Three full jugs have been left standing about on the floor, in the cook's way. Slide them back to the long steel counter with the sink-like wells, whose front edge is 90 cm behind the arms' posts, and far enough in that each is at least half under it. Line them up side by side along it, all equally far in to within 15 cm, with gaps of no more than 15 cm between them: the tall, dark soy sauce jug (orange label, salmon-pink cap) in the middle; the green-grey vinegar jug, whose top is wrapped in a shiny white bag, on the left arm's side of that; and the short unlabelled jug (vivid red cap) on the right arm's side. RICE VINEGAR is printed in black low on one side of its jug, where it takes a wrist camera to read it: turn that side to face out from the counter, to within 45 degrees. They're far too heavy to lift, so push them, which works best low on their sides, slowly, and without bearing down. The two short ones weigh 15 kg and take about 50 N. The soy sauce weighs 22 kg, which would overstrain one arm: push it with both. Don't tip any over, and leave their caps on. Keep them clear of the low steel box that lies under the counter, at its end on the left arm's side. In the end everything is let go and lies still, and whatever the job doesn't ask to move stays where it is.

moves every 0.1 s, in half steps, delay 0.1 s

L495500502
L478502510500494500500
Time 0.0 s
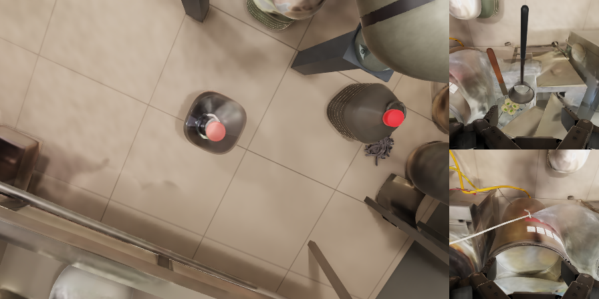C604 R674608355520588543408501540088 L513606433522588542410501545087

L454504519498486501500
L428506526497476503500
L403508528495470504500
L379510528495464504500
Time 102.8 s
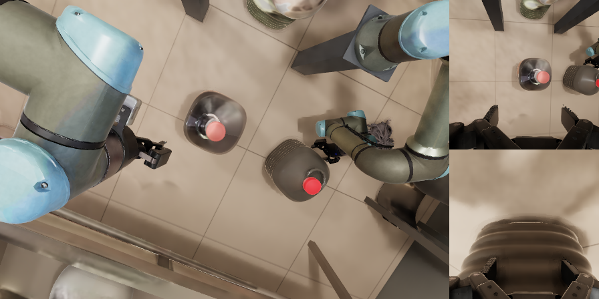C604 R637856156456583465564502423087 L465639222511599495590488457087

R500500500
R509502505
R504500500
hold
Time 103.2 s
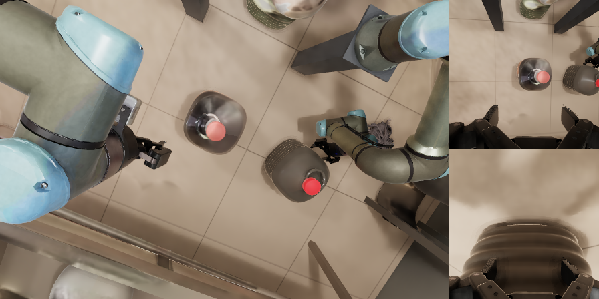C604 R637856157456583466564502423087 L465639222511599495590488457087

hold
R497492493496496500500
R492488486493492499500
R490488487494494501500
R491492495
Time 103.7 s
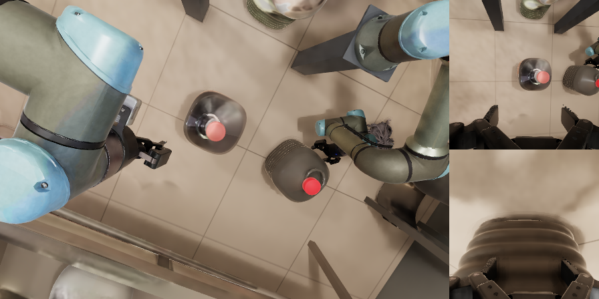C604 R636854155457582462566500425088 L465639222511599495590488457087

R490490492
R489488490
R489488485
R484488483
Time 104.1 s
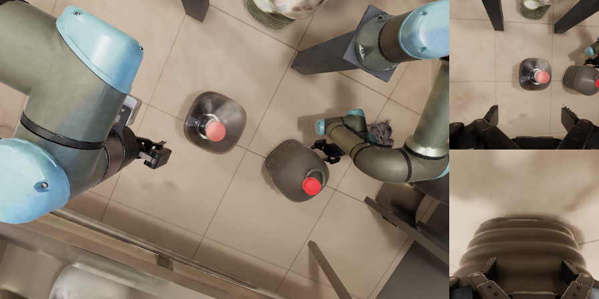C604 R636854155457582462567500425088 L465639222511599495590488457087

R484488479
R479488479
R487488477
R480488476
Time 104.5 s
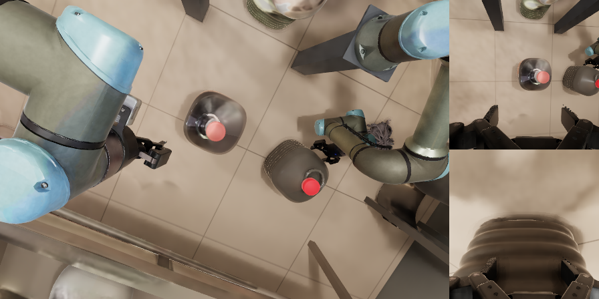C604 R635854155457582463567501426088 L465639222511599495590488457087

R500500500500500500500
R500500500
R509500505
R503500503
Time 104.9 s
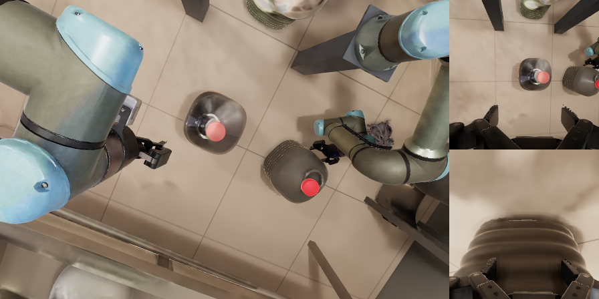C604 R635854155457582463567501426087 L465639222511599495590488457087

hold
R496494495497500499500
R491488489
R489486490
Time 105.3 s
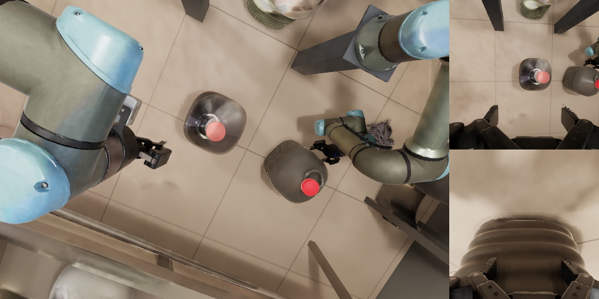C604 R634853154458582462567500426087 L465639222511599495590488457087

R491488489
R491488489
R489488485
R486486484
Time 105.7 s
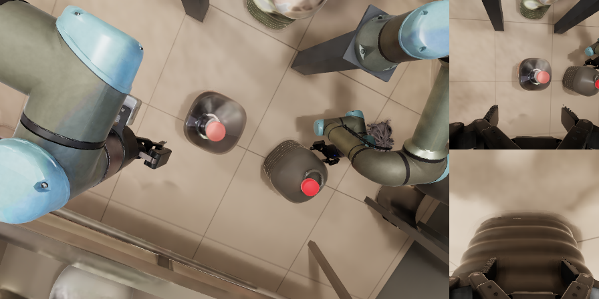C604 R634852154458583462567500426088 L465639222511599495590488457087

R487486482
R486488478
R483486472
R479486472
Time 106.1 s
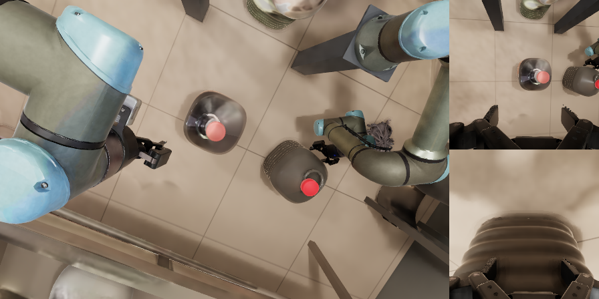C604 R634852155458583463567501426087 L465639222511599495590488457087

R500500500500500500500
R500500500
R510500507
R506500504
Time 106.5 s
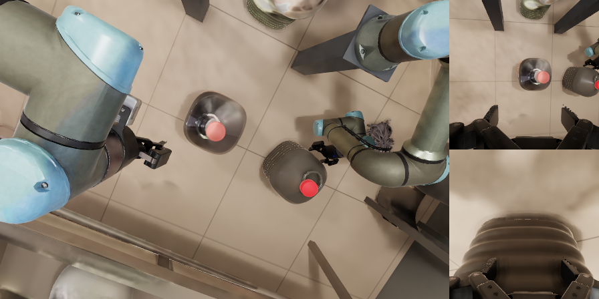C604 R633852154458583463567501426087 L465639222511599495590488457087

hold
R496494495498502501500
R491488489496502502500
R488486488
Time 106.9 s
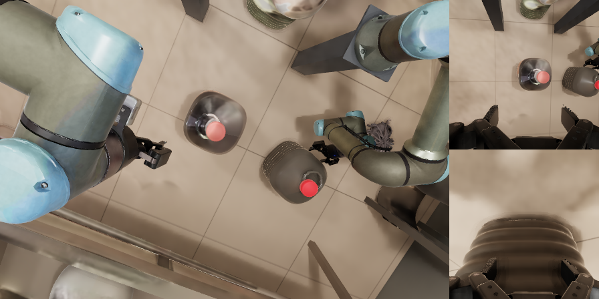C604 R633852154458583463567501426087 L465639222511599495590488457087

R491488489
R491490491
R490488487
R487488486
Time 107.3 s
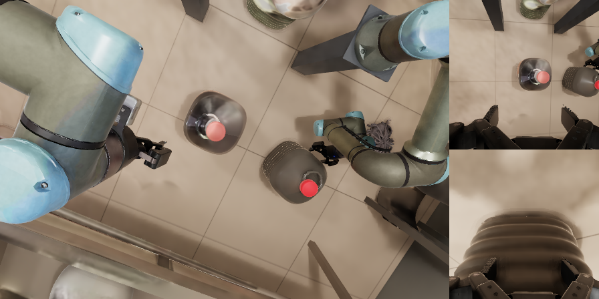C604 R633851154458583462567501426088 L465639222511599495590488457087

R485488482
R485488481
R484486479
R484486479
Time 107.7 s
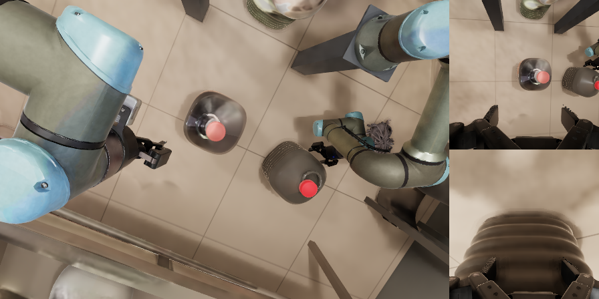C604 R632850153458583463567501426088 L465639222511599495590488457087

R484486479
R486486480
R481486478
R500500500500500500500
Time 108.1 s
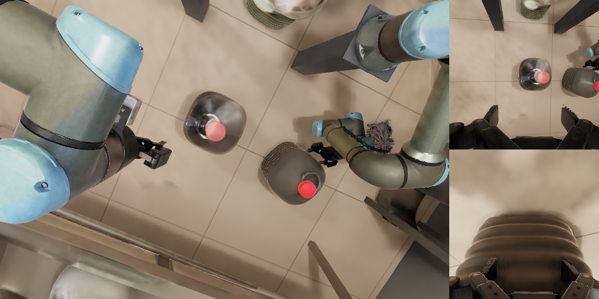C604 R631850152458583463567501426087 L465639222511599495590488457087

R500500500
R510506507
R506506504
R504504505
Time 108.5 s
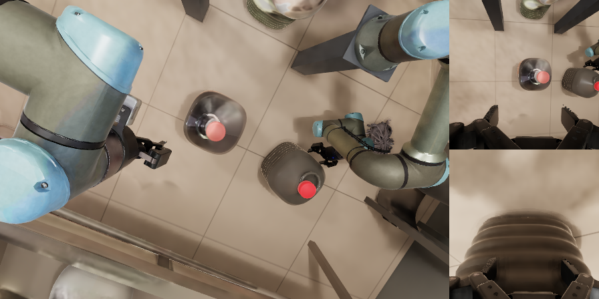C604 R631850153458583463567501426087 L465639222511599495590488457087

R495494498498498501500
R489488494496494502500
R486488493496496502500
R489492496
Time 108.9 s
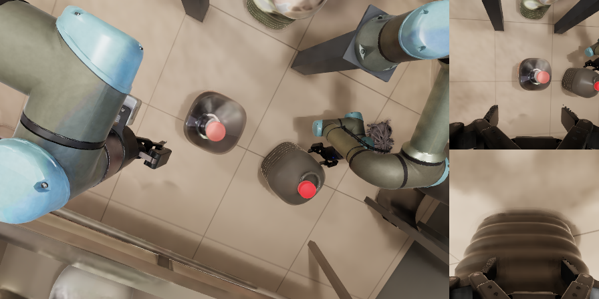C604 R631849152459582460569500428088 L465639222511599495590488457087

R487492495
R487488491
R483488486
R481490487
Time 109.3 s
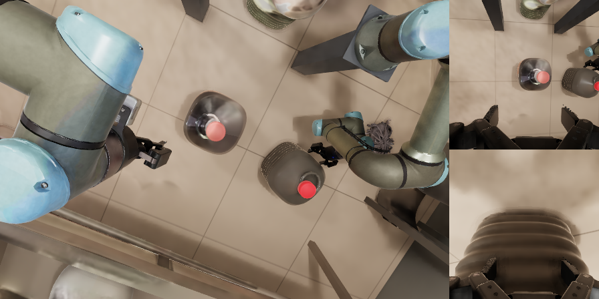C604 R630849152458582461569501428088 L465639222511599495590488457087

R483490481
R476490480
R486488478
R477488478
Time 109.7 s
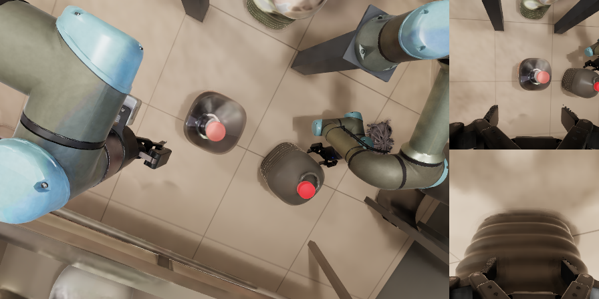C604 R630849152459582461569501428087 L465639222511599495590488457087

R500500500500500500500
R500500500
R506500504
R503500503
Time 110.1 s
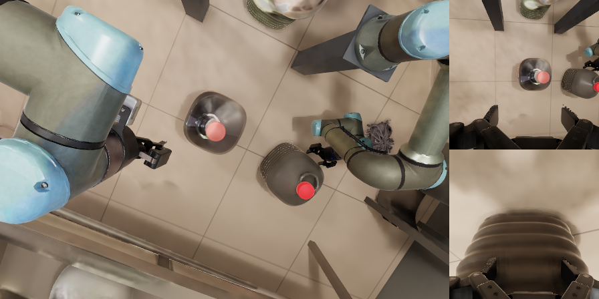C604 R629848152459582461569501428087 L465639222511599495590488457087

hold
R495492498498498501500
R488486492497496499500
R485484491
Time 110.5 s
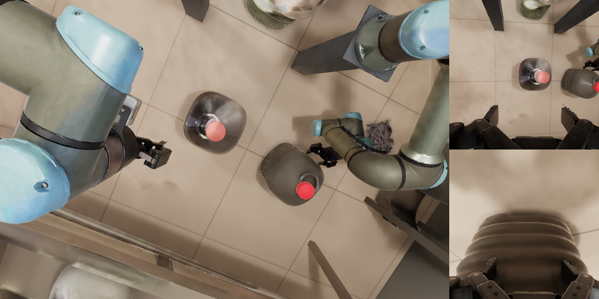C604 R628847152459582460570501429087 L465639222511599495590488457087

R489488490
R488486488
R483486486
R485486481
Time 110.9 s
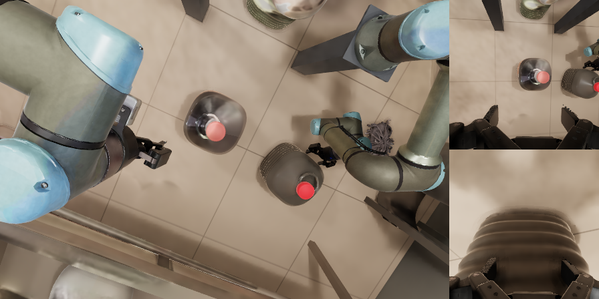C604 R628847152460583460571500429087 L465639222511599495590488457087

R482486480
R482486475
R478486475
R500500500500500500500
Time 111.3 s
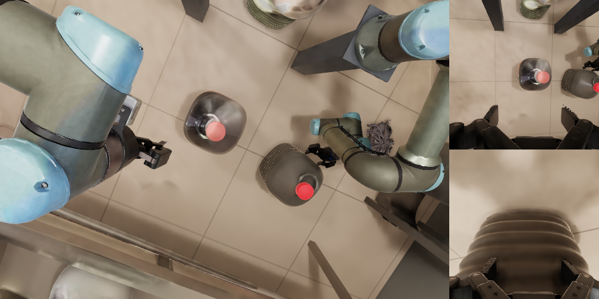C604 R627847152460583461571501429087 L465639222511599495590488457087

R500500500
R509500505
R503500503
hold
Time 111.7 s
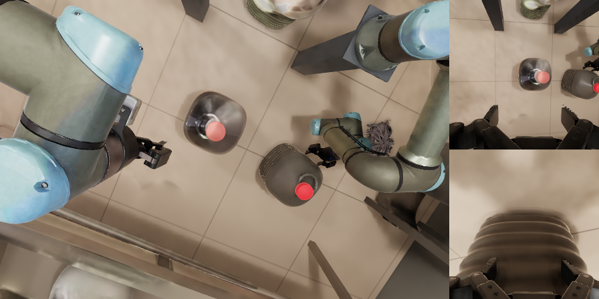C604 R628846152460583461571501429087 L465639222511599495590488457087

R502510505
R502522510498498501500
R504532514496498502500
R502534514
R502524510498498501500
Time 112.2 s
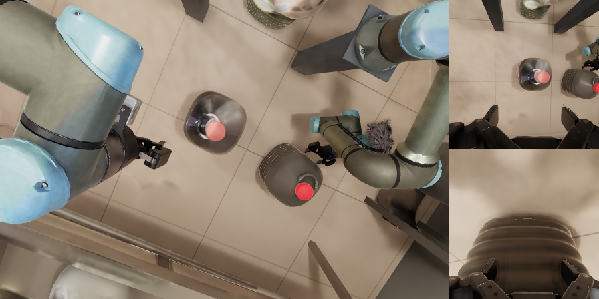C604 R628851154460582459572500430087 L465639222511599495590488457087

R499524507
R496528506
R494536507
R494534507
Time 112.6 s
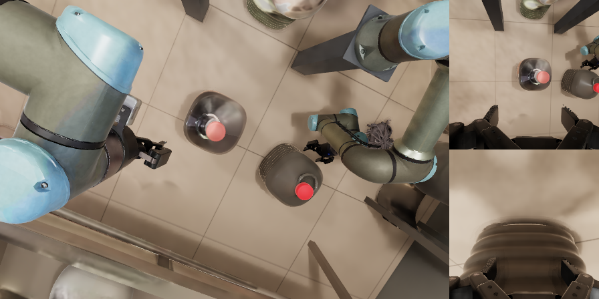C604 R628855154460582459572500431087 L465639222511599495590488457087

R490520498
R484508490
R482496484
R484490483
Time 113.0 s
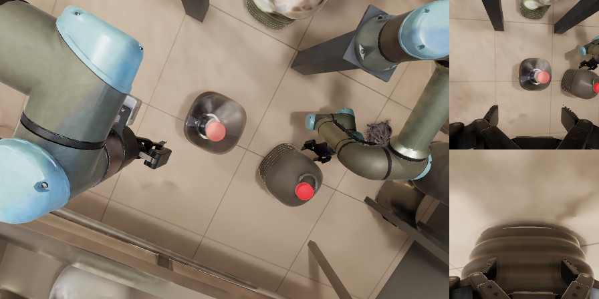C604 R625858153460582459572500431087 L465639222511599495590488457087

R489488485
R491488491
R490486487
R488484483
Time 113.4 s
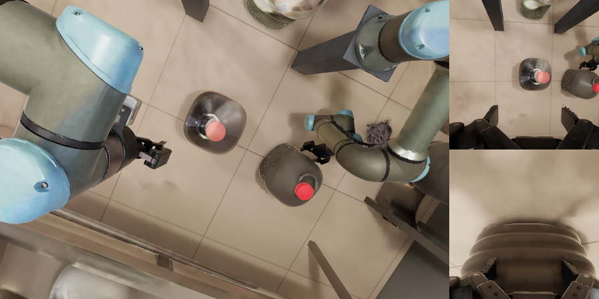C604 R624857153461583459572501431088 L465639222511599495590488457087

R489486481
R486486478
R485484472
R481486471
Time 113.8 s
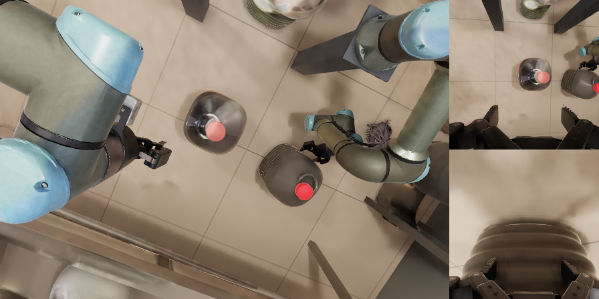C604 R624857153461583460572501431088 L465639222511599495590488457087

R485486472
R479484468
R500500500500500500500
R500500500
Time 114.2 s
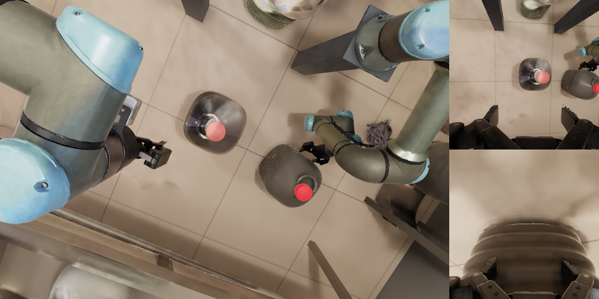C604 R623857152461583460572501431087 L465639222511599495590488457087

R510504508
R507504506
R505504506
R497496497498502501500
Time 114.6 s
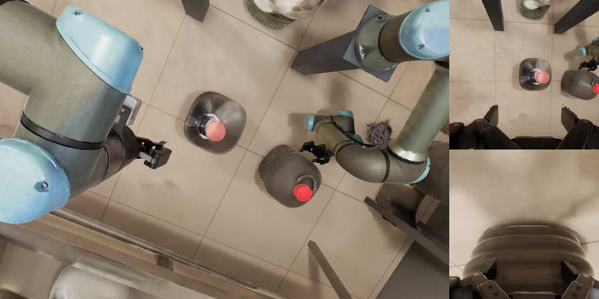C604 R624857153461583460572501431087 L465639222511599495590488457087

R491490489496504500500
R490488487496504500500
R491488484
R495490489
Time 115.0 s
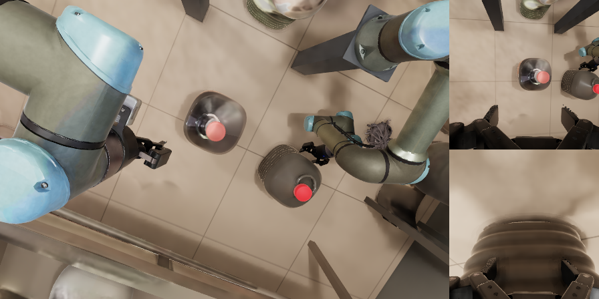C604 R623856152460582459571500430087 L465639222511599495590488457087

R492490488
R491490484
R488490483
R487488482
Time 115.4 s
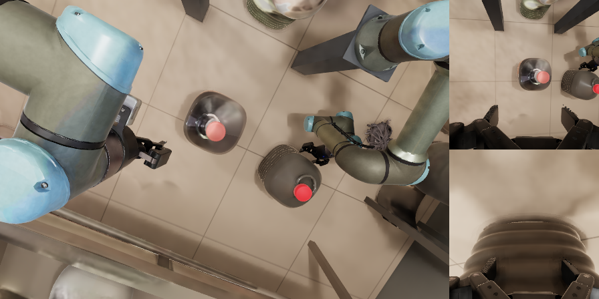C604 R623856152460583460572500430088 L465639222511599495590488457087

R486486480
R484486479
R484486479
R481484473
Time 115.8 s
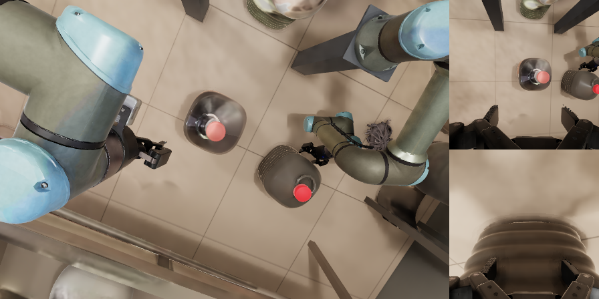C604 R622856151461583460572501430087 L465639222511599495590488457087

R480484474
R479482468495502502500
R475484469
R481484471495502502500
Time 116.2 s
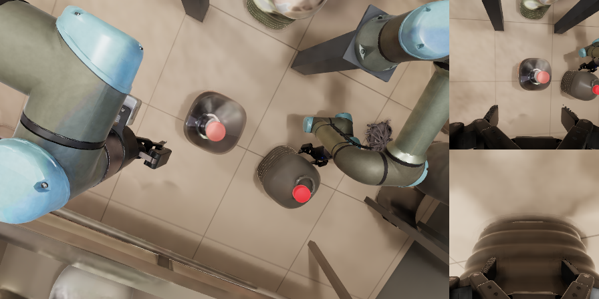C604 R622855151461583460572501430087 L465639222511599495590488457087

R474484468
R500500500500500500500
R500500500
R505498502
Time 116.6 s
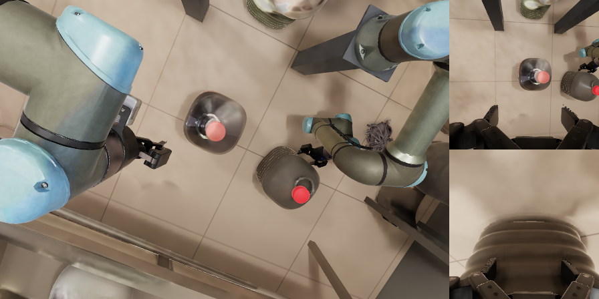C604 R620855150460583460572501430087 L465639222511599495590488457087

hold
hold
R496492491496502502500
R493486484494506501500
R492484482496504500500
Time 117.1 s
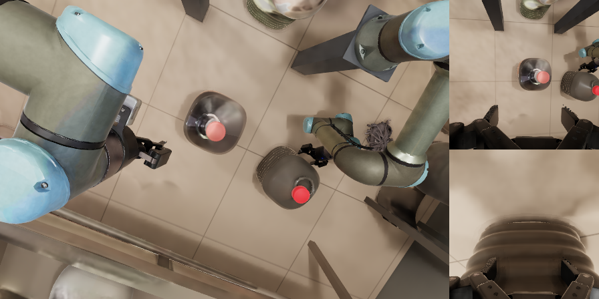C604 R620854149459582460571501429087 L465639222511599495590488457087

R494488483
R491486480
R490484478
R487482477
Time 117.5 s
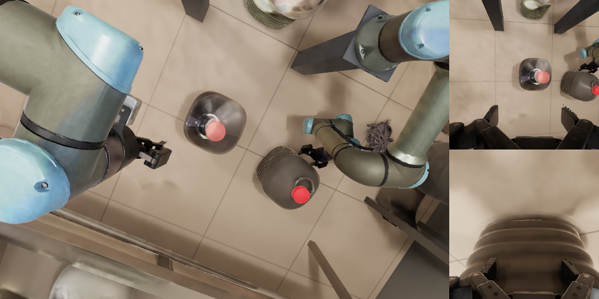C604 R620854149460583461571501429088 L465639222511599495590488457087

R485482472
R484484474
R481482467495502502500
R479482468
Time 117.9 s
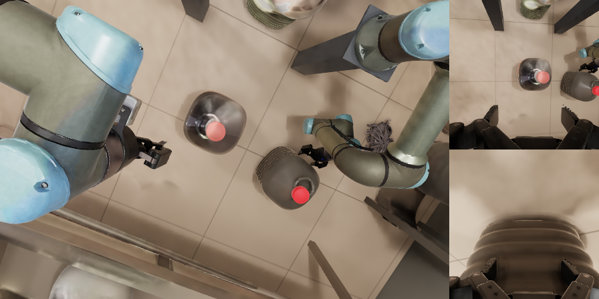C604 R620854149460583461571501429088 L465639222511599495590488457087

R481484471495502502500
R474484468
R479484468
R475484469
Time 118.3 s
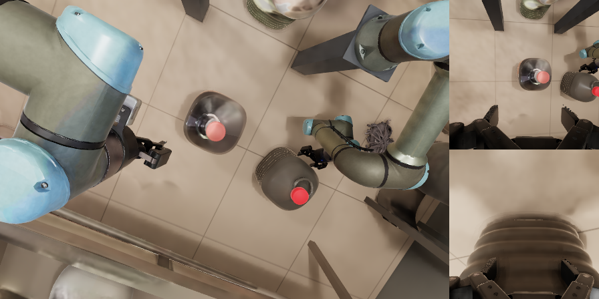C604 R619853148460583461571501429087 L465639222511599495590488457087

R500500500500500500500
R500500500
R513506509
R510506507
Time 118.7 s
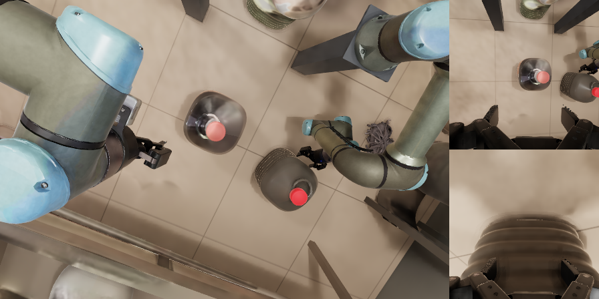C604 R619853147460583461571501429087 L465639222511599495590488457087

R505506506
R497496497498504501500
R492490488496506502500
R493486484496506502500
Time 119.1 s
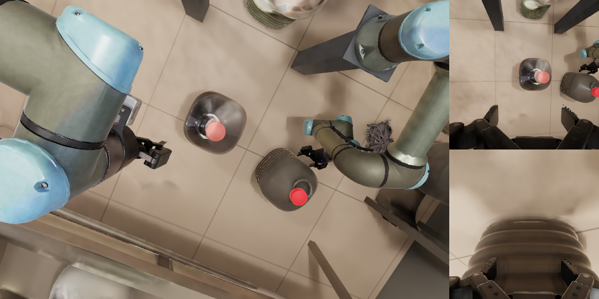C604 R619853148459582461570501429087 L465639222511599495590488457087

R495488485
R497490488
R494490487
R492490486
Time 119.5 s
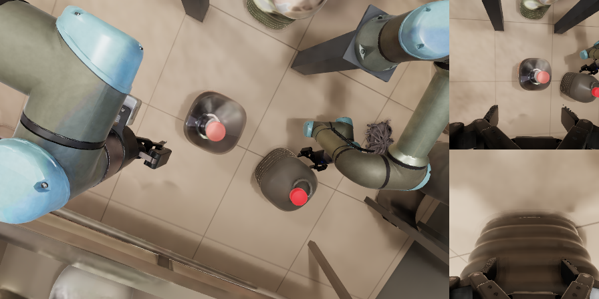C604 R619852146458582461569501428087 L465639222511599495590488457087

R490490483
R487490482
R486488480
R485486481
